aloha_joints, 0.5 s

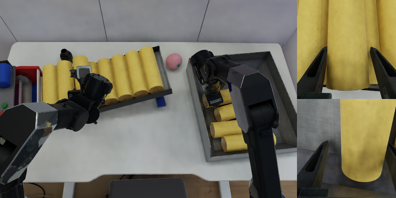R joints 16 144 -104 48 -16 94, 434 -257 35, 13 -26 -96, -97 -22 -8, 75. L joints -31 117 -58 -8 36 -24, 414 195 136, 74 25 -62, 19 -97 -17, 61. Camera -7 3 863, 47 -2 -88, -2 -100 1
[-0.543, 2.043, -1.015, -0.140, 0.630, -0.427, 0.63, 0.283, 2.514, -1.821, 0.834, -0.277, 1.633, 0.77]

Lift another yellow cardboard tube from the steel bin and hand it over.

[-0.540, 2.043, -1.011, -0.143, 0.626, -0.423, 0.63, 0.285, 2.522, -1.839, 0.850, -0.282, 1.631, 0.43]
